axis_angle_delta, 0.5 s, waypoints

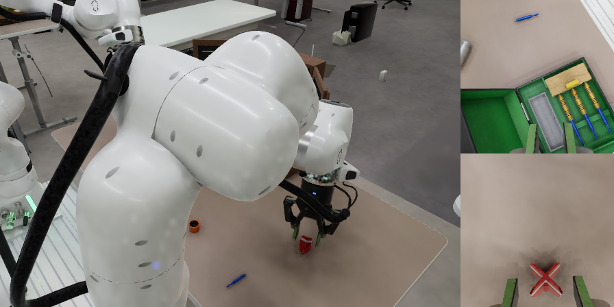R 462 -362 34, -19 -9 -98, 43 -90 0, 46. L 351 201 215, -22 -48 -85, -91 42 0, 25. Camera -81 -697 720, 54 61 -58, 75 -66 0

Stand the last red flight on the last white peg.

right position: 0.0 0.0 -0.5; rotation: -0.07 -0.06 -1.00 0.4; gripper: 0.3
left position: 0.0 0.0 0.0; rotation: 0.19 0.25 -0.95 0.1; gripper: 2.4
